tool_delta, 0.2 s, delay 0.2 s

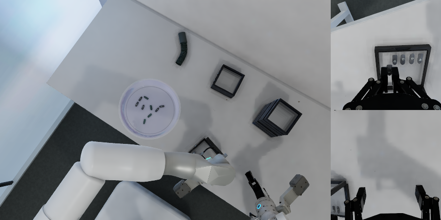R 310 1061 -109, 8 93 37, 63 24 -74, 72. L 141 1111 -52, 0 100 0, -64 0 76, 6. Camera 1158, 0 99 13, 100 0 0

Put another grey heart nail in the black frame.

R500500500500500500500 L499496511500500499497
